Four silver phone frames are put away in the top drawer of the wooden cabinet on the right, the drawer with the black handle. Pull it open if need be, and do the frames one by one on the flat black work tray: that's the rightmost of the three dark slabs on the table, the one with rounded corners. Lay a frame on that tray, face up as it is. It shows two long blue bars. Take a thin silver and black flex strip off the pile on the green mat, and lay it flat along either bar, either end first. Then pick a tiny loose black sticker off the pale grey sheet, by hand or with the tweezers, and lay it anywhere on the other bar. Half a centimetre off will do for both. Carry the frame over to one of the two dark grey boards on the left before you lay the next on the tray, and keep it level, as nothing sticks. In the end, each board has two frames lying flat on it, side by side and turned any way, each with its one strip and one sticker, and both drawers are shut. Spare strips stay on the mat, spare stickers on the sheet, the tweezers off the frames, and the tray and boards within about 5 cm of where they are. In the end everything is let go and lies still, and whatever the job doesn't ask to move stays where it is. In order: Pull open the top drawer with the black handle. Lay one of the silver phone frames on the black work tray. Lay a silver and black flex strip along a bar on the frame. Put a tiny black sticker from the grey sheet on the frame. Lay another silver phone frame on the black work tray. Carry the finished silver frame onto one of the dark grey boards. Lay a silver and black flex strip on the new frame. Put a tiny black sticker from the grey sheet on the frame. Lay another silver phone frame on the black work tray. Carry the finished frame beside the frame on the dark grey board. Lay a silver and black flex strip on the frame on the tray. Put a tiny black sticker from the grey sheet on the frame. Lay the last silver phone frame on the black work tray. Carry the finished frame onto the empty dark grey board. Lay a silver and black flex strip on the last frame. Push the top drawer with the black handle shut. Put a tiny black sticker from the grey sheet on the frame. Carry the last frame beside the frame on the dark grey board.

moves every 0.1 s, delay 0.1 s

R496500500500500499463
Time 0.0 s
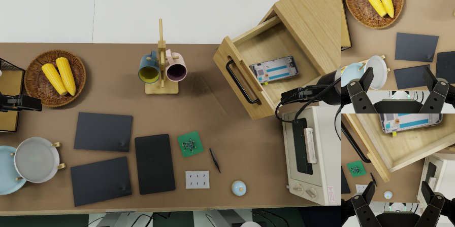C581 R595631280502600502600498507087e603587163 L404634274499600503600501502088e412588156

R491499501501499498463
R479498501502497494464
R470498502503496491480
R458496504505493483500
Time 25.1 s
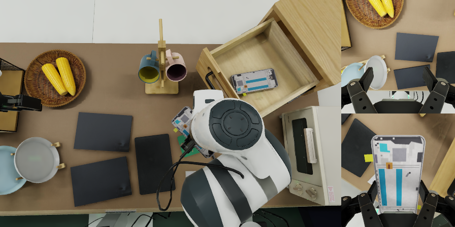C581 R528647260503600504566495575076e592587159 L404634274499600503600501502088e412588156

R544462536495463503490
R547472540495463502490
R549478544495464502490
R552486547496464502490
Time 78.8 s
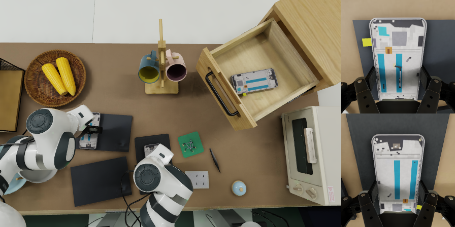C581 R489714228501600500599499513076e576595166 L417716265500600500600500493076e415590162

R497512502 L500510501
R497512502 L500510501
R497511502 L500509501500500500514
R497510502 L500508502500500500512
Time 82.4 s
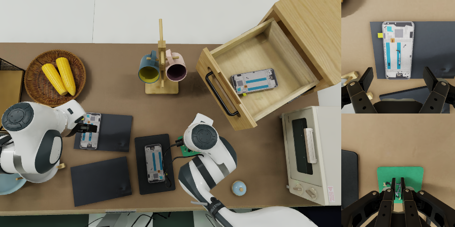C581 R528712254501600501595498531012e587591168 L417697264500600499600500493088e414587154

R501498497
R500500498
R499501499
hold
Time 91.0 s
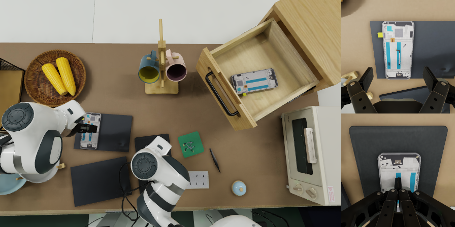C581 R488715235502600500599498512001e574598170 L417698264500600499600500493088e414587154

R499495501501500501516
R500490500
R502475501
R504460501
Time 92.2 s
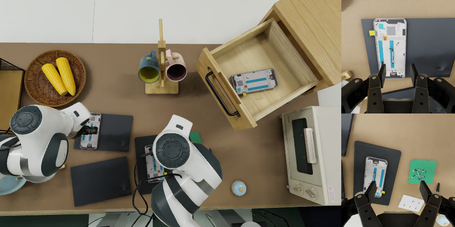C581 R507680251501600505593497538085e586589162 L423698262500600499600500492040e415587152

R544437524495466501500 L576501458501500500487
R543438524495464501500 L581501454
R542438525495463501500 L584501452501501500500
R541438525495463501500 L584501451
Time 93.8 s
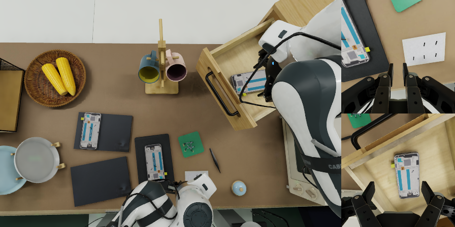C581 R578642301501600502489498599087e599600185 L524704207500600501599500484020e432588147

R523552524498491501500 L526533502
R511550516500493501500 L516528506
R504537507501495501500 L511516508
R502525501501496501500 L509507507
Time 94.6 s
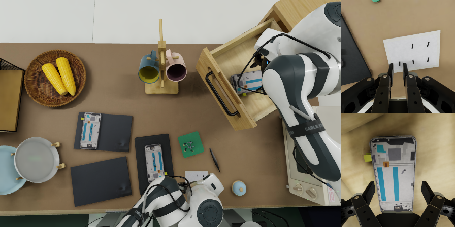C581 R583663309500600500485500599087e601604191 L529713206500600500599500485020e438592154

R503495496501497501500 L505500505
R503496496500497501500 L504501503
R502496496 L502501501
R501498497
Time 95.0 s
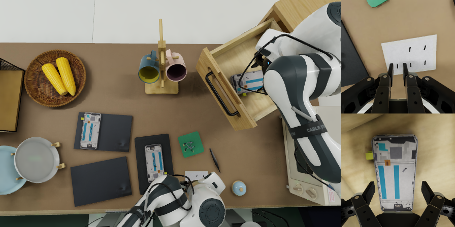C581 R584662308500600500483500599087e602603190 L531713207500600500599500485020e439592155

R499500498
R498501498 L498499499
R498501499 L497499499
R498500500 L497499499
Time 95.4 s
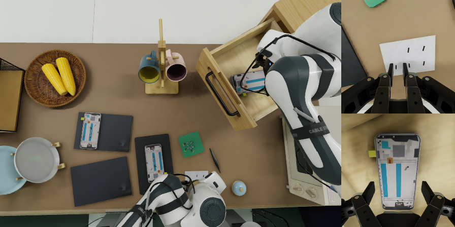C581 R584662308500600500481500598087e602603189 L531714207500600500599500486020e439592155

R498500501 L497499499
L497499499
L498499499
L498499499
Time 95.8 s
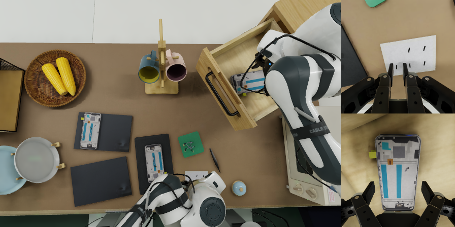C581 R584662307499600500482500598087e602603189 L531714207500600500599500486020e439592155

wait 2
L498499497500501500500
L497500494
L496505493
L495510492500502500500
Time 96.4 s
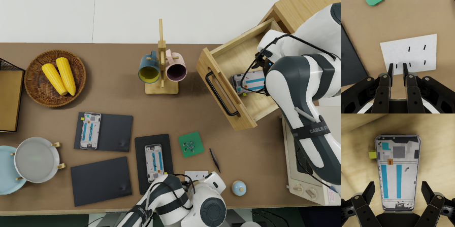C581 R584662307499600500482500598087e602603189 L531714207499600499599501485020e439592155

L495512493
L496513495
L499512498
L501511499
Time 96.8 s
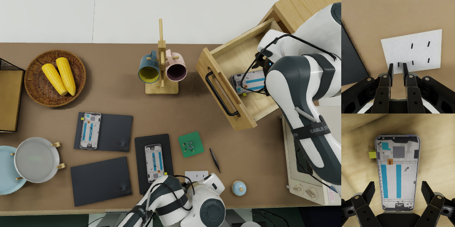C581 R584662307499600500482500598087e602603189 L529716205498600499599502484020e440592155

L503511500
L503511500
L503510500501500497500
L504510500501500497500
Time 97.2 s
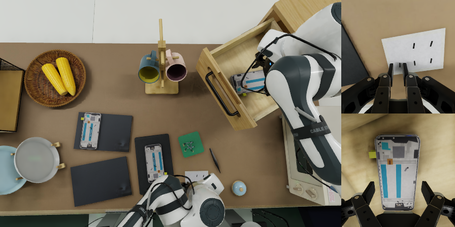C581 R584662308499600500482500598087e602603189 L529717205497600499599503484020e440593156

L503509500501500497500
L503508500502500497500
L503508501502500497500
L503507501502500497500
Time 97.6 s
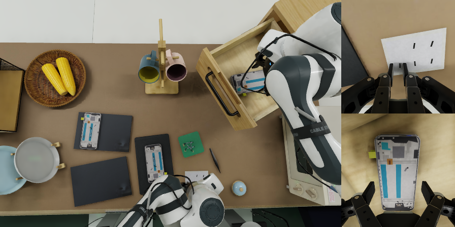C581 R584662308499600500482500598087e602603190 L529717205498600499599502484020e440593156

L502506500
L502504500
L501502501500500499480
L500502500500500500480
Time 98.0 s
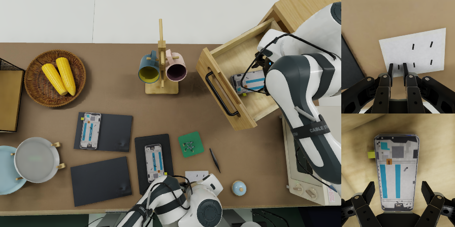C581 R584662308499600500482500598087e602603190 L530719205500600500599500484020e440593156

L499502500500500500481
L499502500
L499497500
L499493500
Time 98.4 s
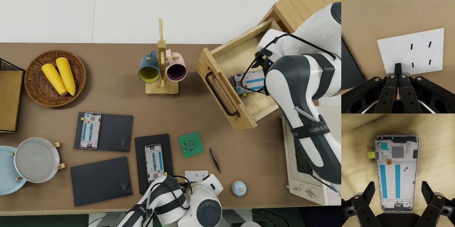C581 R584662308499600500482500598087e602603190 L530719205500600500599500484002e440593156

L499481500
L498469500500499500499
L491463504499497500499
L483461507499495501499
L468468513498492501499
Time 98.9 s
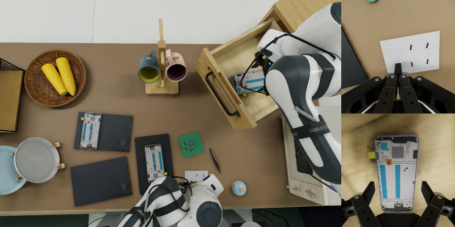C581 R584662308499600500482500598087e602603190 L530715206501600502599500485001e438592154

L456477518497489501499
L442485523497486501499
L434489526496483501499
L434491525497485500499
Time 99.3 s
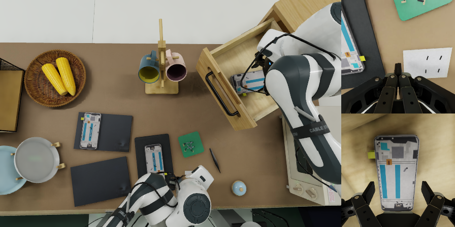C581 R584662308499600500482500598087e602603190 L518710215500600503600500497001e433589151

L439491522497487499499
L453499514497492499499
L466507508498496498499
L482510501498499498499
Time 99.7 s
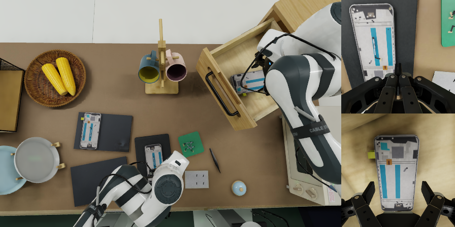C581 R584662308499600500482500598087e602603190 L500711224498600501599502511001e429588149

L493511497
L500505496
L503501498
L504498499
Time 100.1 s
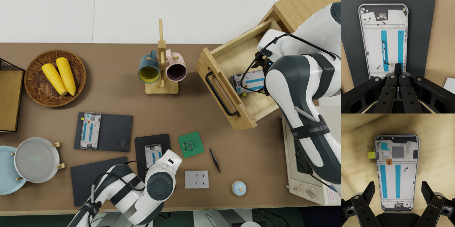C581 R584662308499600500482500598087e602603190 L496715224498600501599502512001e428588149

L504497499
L504496499
L504496499
L504496499
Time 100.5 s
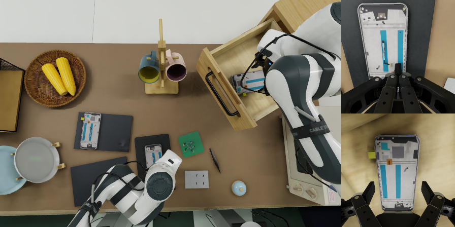C581 R584662308499600500482500598087e602603190 L496715223498600501599502512001e428588149

L503496500
L502497500
L502497501
L502497500
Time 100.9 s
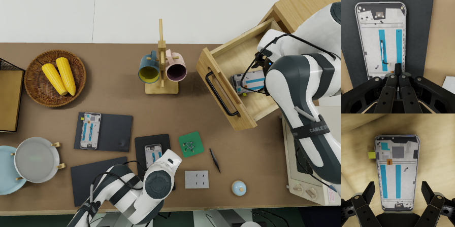C581 R584662308499600500482500598087e602603190 L497715223500600500599500511001e428588149

L501497500
hold
hold
hold
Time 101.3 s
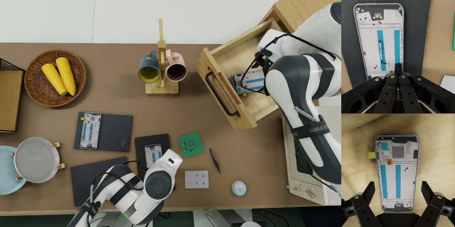C581 R584662308499600500482500598087e602603190 L497714224500600500599500511001e428588149

hold
L498500499
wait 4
R499501500 L499502499
L500503499
R499505500 L500504499
R499508501 L500505499
R500510501 L500506499
R500511501 L500506499
R500511501 L500506499
R500510501 L500506499
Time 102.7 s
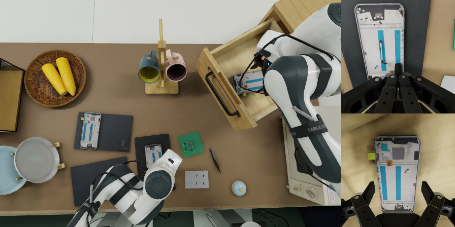C581 R584663308499600499482501598087e602603190 L497714224500600500599500511001e428588149

R500508501 L500506499
R500507501 L500506500
R500506502 L501505500
R500505502 L501503501
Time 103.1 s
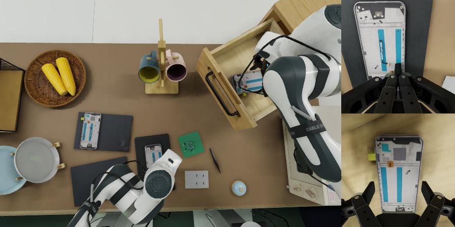C581 R584665307499600498482502598087e602603190 L497715223500600499599501511001e428588150

R500505503 L501501502
R499504503 L502500502
R500503502 L502500502502499500517
L502500502502499500517
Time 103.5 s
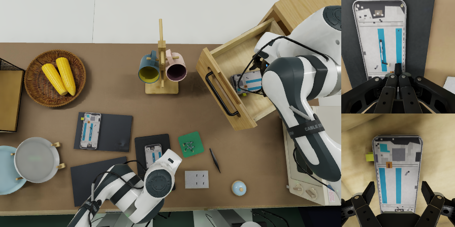C581 R583666308499600499482501598087e602603190 L497716223499600498599501511002e428588150

L501498502501499500516
R501498498 L500496502
R501498498 L496494503501500500540
R500498499 L493492505501500500540
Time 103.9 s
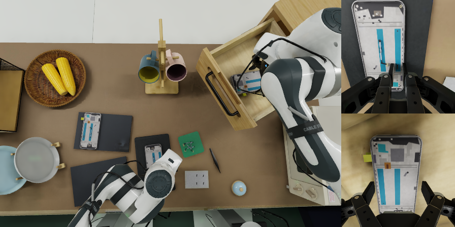C581 R583666308499600500481500598087e602603190 L497716223500600499599500512019e428588150

R500500499 L489492508501500500540
L484493510501500500540
L481494511501500500540
L479496510500501500528
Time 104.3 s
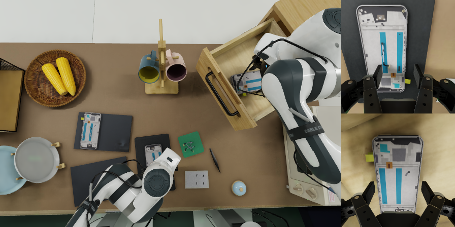C581 R583666307499600500481500598087e602602189 L496715225500600499599500513066e428588150

L480496508500501500515
L483497505
L487496502
L490496500
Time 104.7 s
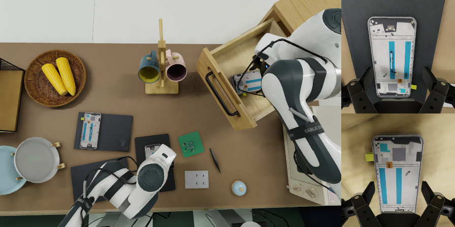C581 R584666307499600500482500598087e602602189 L492715228500600499599500513087e427588150

L492496499
L492496498
L492496498
L494496498
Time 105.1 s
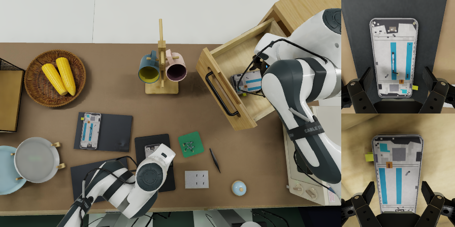C581 R584666307499600500482500598087e602602189 L491715228500600500599500513087e427588150

L496497498
L499498498
L500499498
L501500498
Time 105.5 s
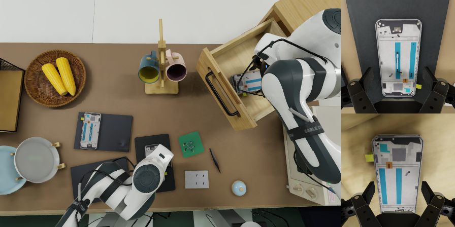C581 R583666307499600500482500598087e602602189 L489714228500600500599500512087e426587148

L502501499
hold
hold
hold
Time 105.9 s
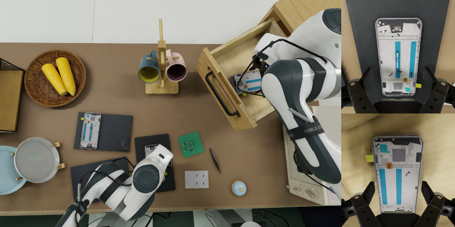C581 R583666307499600500482500598087e602602189 L490714228500600500599500512087e426587148

hold
L502506501
L502512501
L502515501
L502516502
L503515503
L503513504
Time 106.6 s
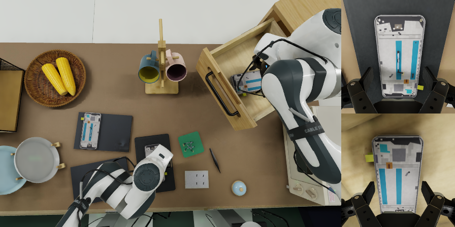C581 R583666307499600500482500598087e602602189 L489716227500600498599501512087e427587150

R500500501500499500483 L503510504
R500500501500499500483 L503509504
R500500501500499500484 L502507504
R500500501500499500495 L502507504
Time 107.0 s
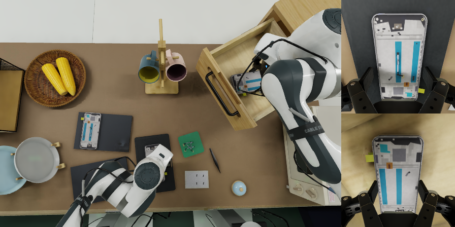C581 R583666307499600500482500598075e602602189 L489719227500600498599500512087e427588151

R500500501500499500495 L502506504
R500500501500499500495 L502505504
R501495501501499500485 L502505504
R501490501 L502504504
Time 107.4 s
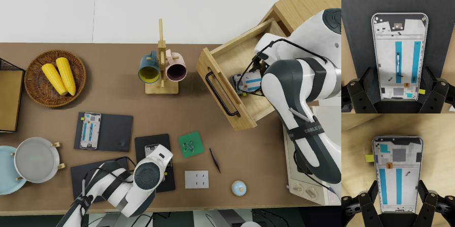C581 R583666307499600500482500598075e602602189 L489719227500600498599500512087e427588151

R502475501 L501504504502500500495
R504462500 L501503503502500501495
R506443497 L500502502501500501489
R507430496500499499490 L499500502501500501494
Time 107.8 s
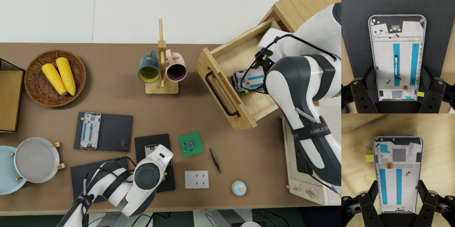C581 R584659309499600502482498598075e602603189 L490720227501600499599499512083e428588152

R500428491502499500490 L499499501501500501489
R493432487505500500490 L500500501501500501494
R476451475500504499490 L500500501500500501495
R462466461495508498490
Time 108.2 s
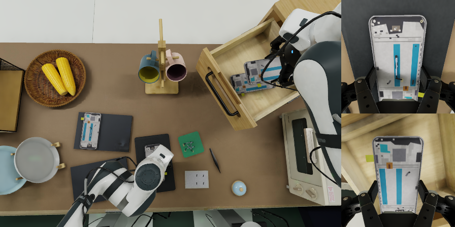C581 R583638308497600507482493598075e601603189 L490720227500600500599500511076e428588152

R446481448493514498490 L500496500500500500485
R437490441493519498490 L500492500
R436496436494524498490 L499479501
R438499430495527498490 L498467502
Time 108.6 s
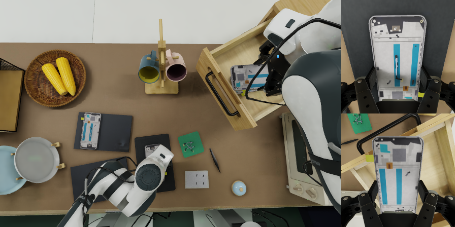C581 R566632297497600504495496600075e597600185 L490720228500600500599500511076e428588152

R442504429496530498490 L487457509
R445508430498532498490 L476453514
R448516434499534499490 L459462525498504500490
R450524437499535499490 L446473534497507500490
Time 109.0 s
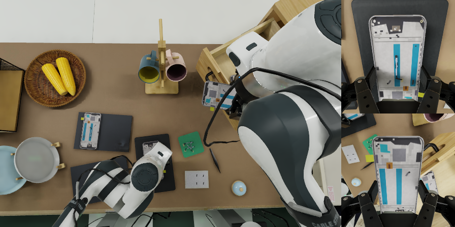C581 R545632280499600501523499597075e592594175 L487711232500600503599500512076e425587149

R454534440499536499490 L434484543496509500490
R457541443500536500490 L429491548496511500490
R461549447500536500490 L430493549496512500490
R465553449500536500490 L434495549496513500490
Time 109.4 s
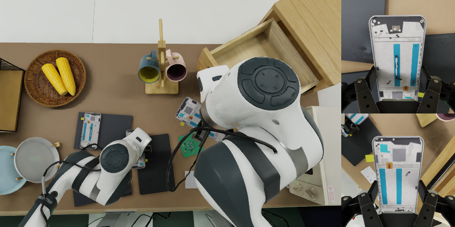C581 R527641265500600500554500584075e590590166 L467707246499600503600501505076e421587149

R468557451500536499490 L444501544496511500490
R469558452500536499490 L453506539496509500490
R468559453500535500490 L469517527496507500490
R468559453501534500490 L482526518496505500490
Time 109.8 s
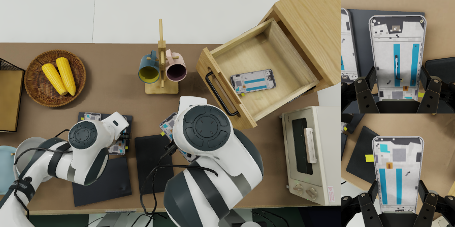C581 R513658253500600500579500561075e589588160 L448708259499600503600501497076e420588155

R467559453501532500490 L493525510497504499490
R467559453501531500490 L499521508498503499490
R465562454500528499490 L501511506499503499490
R464565457500525499490 L501502506
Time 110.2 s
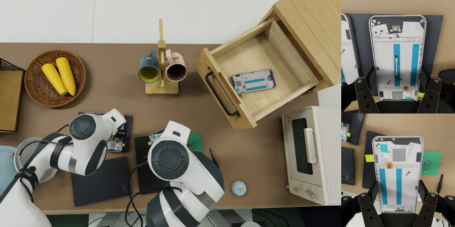C581 R500676240499600500594501533075e586588159 L445716261498600500600502495076e420590161

R471569466501519498490 L500497505
R479572475501514498490 L500495505
R491565486501508498490 L500495504
R500557494502505498490 L500496504
